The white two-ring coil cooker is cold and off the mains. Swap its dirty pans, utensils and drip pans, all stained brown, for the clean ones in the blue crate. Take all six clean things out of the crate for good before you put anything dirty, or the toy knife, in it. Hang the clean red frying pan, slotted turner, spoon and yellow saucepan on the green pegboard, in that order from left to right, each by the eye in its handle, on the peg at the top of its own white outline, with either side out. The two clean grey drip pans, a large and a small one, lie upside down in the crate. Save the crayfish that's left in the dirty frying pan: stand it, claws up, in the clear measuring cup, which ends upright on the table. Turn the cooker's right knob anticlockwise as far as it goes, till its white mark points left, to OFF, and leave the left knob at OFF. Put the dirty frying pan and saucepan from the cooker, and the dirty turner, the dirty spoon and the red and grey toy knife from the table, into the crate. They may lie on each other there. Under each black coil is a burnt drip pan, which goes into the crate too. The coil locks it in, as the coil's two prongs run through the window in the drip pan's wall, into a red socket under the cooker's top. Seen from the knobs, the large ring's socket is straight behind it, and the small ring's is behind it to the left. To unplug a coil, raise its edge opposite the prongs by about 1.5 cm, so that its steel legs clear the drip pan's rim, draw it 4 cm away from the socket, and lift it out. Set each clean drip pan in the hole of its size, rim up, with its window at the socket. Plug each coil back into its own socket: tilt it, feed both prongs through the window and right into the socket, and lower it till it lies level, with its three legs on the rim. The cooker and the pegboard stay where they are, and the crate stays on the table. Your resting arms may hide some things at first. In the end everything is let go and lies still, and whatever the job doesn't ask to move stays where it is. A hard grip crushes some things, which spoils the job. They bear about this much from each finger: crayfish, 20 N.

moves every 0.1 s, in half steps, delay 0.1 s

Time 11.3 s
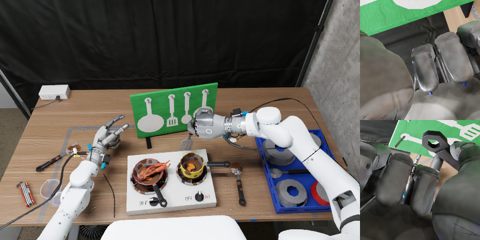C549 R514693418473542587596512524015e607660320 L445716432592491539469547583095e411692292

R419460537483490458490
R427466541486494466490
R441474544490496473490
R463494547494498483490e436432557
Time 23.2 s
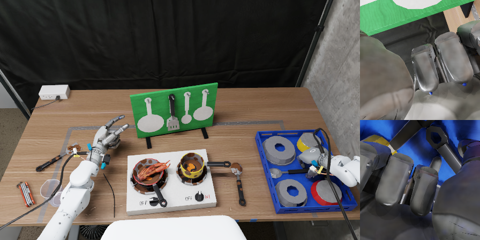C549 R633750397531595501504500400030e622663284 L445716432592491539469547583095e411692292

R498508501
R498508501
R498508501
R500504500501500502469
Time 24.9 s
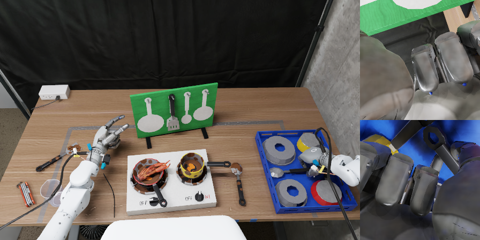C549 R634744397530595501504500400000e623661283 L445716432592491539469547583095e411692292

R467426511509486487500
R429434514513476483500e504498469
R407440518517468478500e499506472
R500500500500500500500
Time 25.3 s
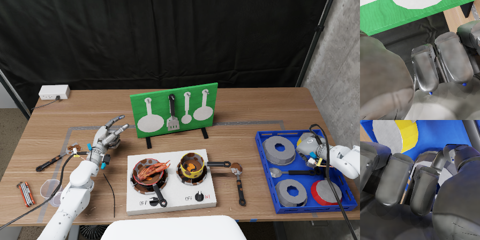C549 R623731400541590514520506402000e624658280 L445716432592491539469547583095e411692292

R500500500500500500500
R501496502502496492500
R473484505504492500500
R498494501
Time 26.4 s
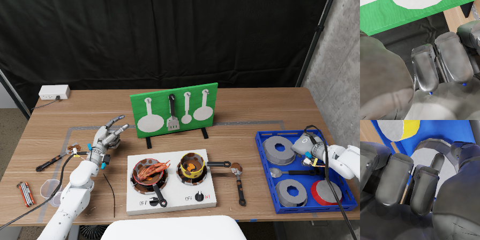C549 R624731398540591513517506402030e624659276 L445716432592491539469547583095e411692292

R545506429493520511500
R554510421491522513500
R555510423493524511500
R543510440495518508500
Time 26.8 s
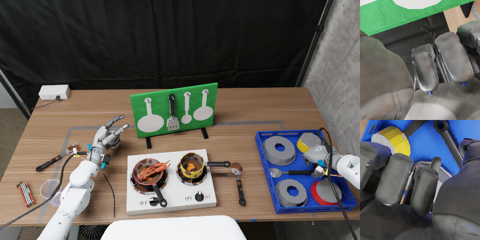C549 R633732384533594503502502400032e623660267 L445716432592491539469547583095e411692292

R527510457497512507500
R511506479498506504500
R505504492
hold
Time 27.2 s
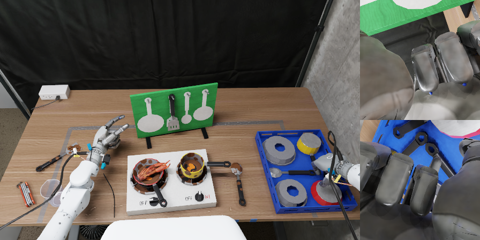C549 R637733379531595500497501400032e623662263 L445716432592491539469547583095e411692292

hold
R496506509
R493512519
R483522541
R477530557
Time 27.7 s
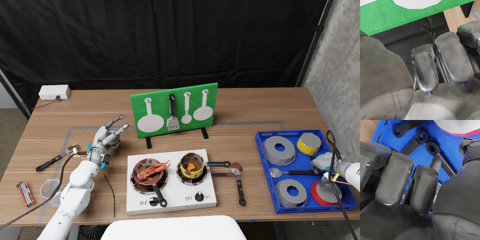C549 R636736383531595499496500400032e623662267 L445716432592491539469547583095e411692292

R474536561
R478540559
R489542542
R498542527
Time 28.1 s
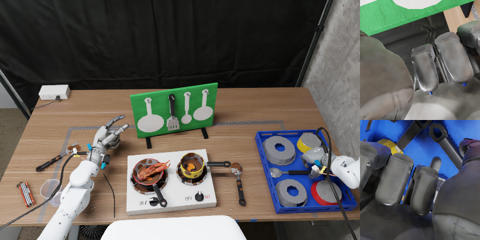C549 R632743394531595499497501400032e622664276 L445716432592491539469547583095e411692292

R506532513
R505524504
R503512501
R499506498
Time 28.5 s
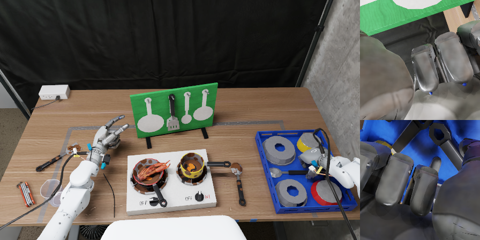C549 R633748395531595499496500400032e621665280 L445716432592491539469547583095e411692292

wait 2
R498504501
R497508499
R499510498
R499510498
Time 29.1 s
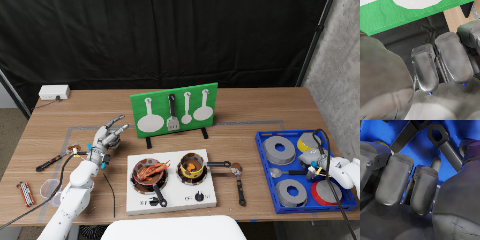C549 R633749395531595499497500400032e621666280 L445716432592491539469547583095e411692292

R500508500
R500508500
R500508500
R500510500
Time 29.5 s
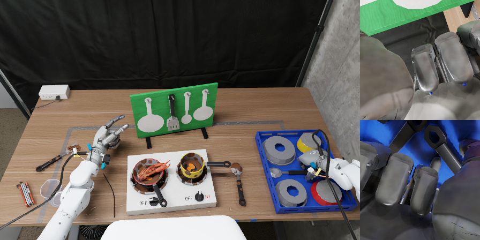C549 R633751395531595499497500400032e621666280 L445716432592491539469547583095e411692292

R500506500498500501467
R500500500500500500467
R500500500500500500487
R500500500500500500487
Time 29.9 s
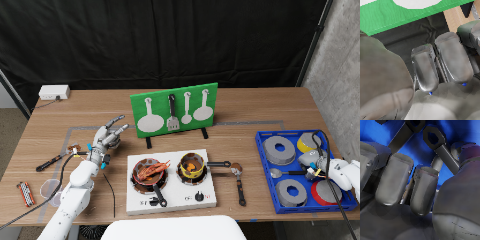C549 R633751395531595499497500400015e621666280 L445716432592491539469547583095e411692292

R500500500500500500487
R503496501
R503494501
R508486502
R513478501
R517468501
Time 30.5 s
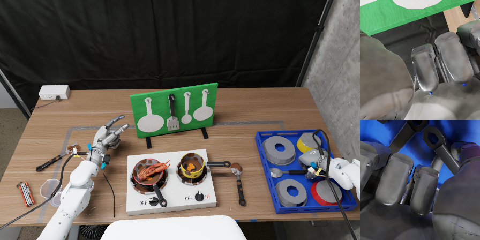C549 R634749395530595499497500400016e621665280 L445716432592491539469547583095e411692292

R516462499
R513452501
R508444502
R506442501
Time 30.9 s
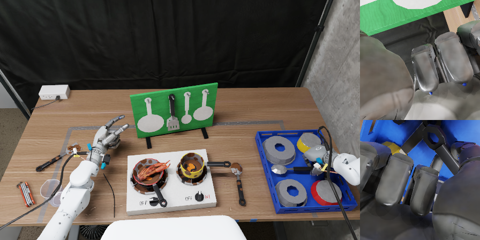C549 R636740395530595499497500400016e623662280 L445716432592491539469547583095e411692292

R506444501
R503458501
R503470501
R500486500
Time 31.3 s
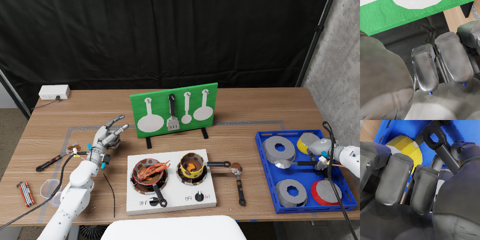C549 R636732395530595499497500400016e624659279 L445716432592491539469547583095e411692292

R500494500
hold
hold
R488492510503494498490
R478486521508488495490
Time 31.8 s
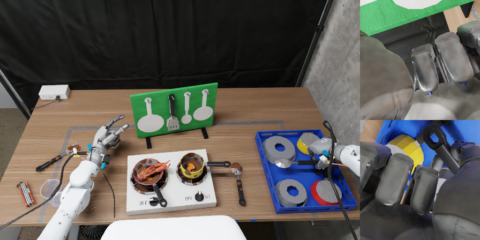C549 R636731396531595500498501400016e624659279 L445716432592491539469547583095e411692292

R453476541516476488490
R432470554521466484490
R414462563524462482490
R411462565526460481490
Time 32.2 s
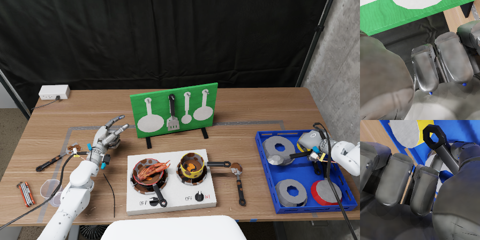C549 R625725406540589521520514403016e624658280 L445716432592491539469547583095e411692292

R398460564526458481490e494512520
R395460559526460481490e492516524
R381458551525460484490
R379458545527458483490
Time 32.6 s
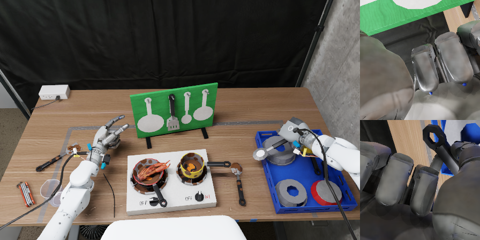C549 R605717418542577549549526417016e623660284 L445716432592491539469547583095e411692292

R376460540526458481490
R376460535526460481490
R372458533526458481490
R371458531525458484490
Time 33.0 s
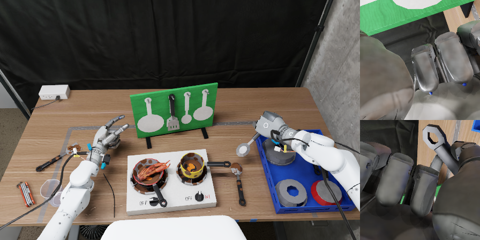C549 R581710426534559573575530441016e622661290 L445716432592491539469547583095e411692292

R371458531527458483490e483520544
R370456530527460483490
R366454520525460484490
R368452515527458483490
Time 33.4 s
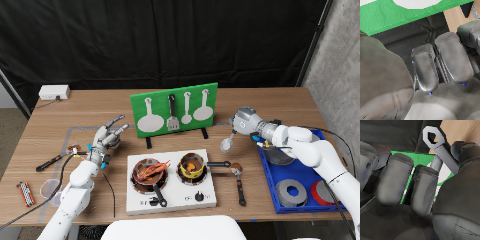C549 R557702431517540590592526471016e618664298 L445716432592491539469547583095e411692292

R370454504527458483490
R372454495526460481490
R374454487526460481490
R376454483525458484490
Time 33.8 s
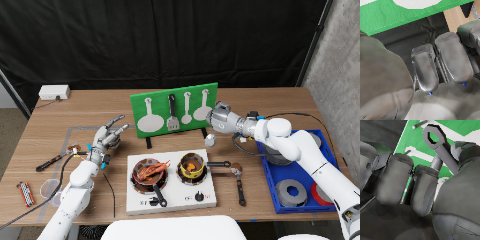C549 R532694431494521598599514503016e614665307 L445716432592491539469547583095e411692292

R396464492520464487490
R416474505517472489490
R448490526510486494490
R468504539505494497490
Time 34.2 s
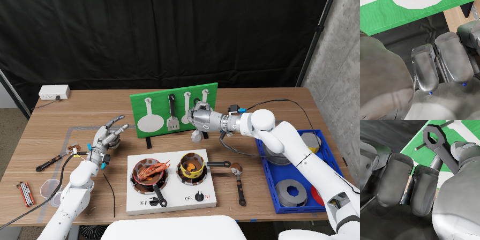C549 R515689431476511596597505524016e609666315 L445716432592491539469547583095e411692292

R484508534
R492506524
R496502512
R498500504
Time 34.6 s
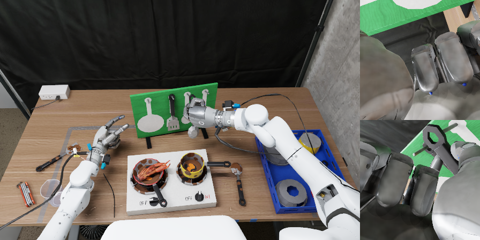C549 R514691436475510596597504524016e605667320 L445716432592491539469547583095e411692292

hold
hold
R495502503
R493504507
R493504507
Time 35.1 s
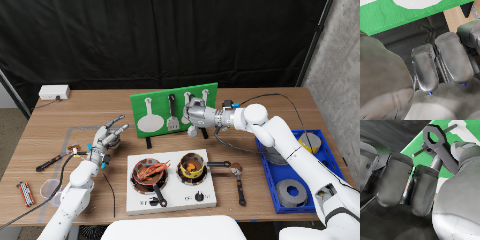C549 R513691437475510596597504525016e604667320 L445716432592491539469547583095e411692292

R493504507
R495506510
R496508512
R496508512
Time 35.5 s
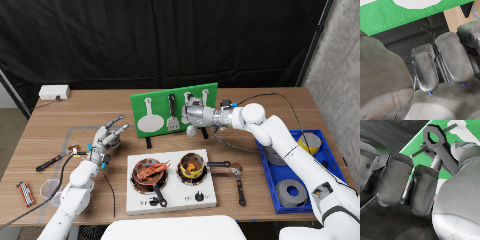C549 R512693439475510596597504525015e603668322 L445716432592491539469547583095e411692292

R496504509
R496504509
R497504511
R496506512
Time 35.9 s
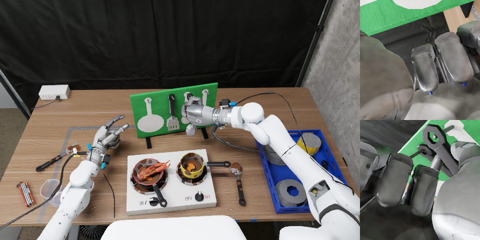C549 R511694441475510596597504525015e601668323 L445716432592491539469547583095e411692292

R496506509
R496506509
R497506511
R496506512
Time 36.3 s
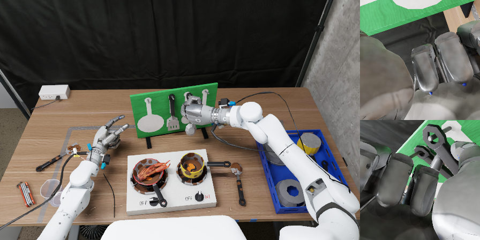C549 R511695443475510596597504525015e599669325 L445716432592491539469547583095e411692292

R496504509
R498502504
hold
hold
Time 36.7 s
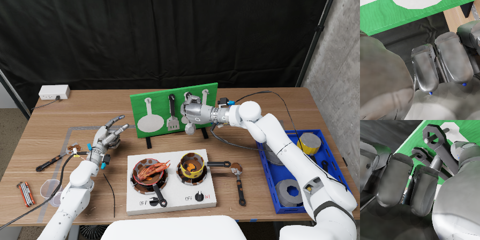C549 R511695444475510596597504525015e598669325 L445716432592491539469547583095e411692292

hold
R499502503506500501490
R499504506511500503490
R497512511517500504490
R498514515522500505490
R496516517524500508490
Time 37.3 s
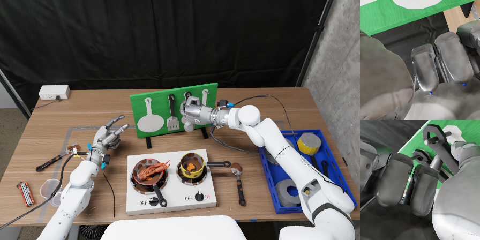C549 R510696446474497597597502526015e596672324 L445716432592491539469547583095e411692292

R497516518524502508490
R499514513518502505490
R500510507512500504490
R503506505506500501519
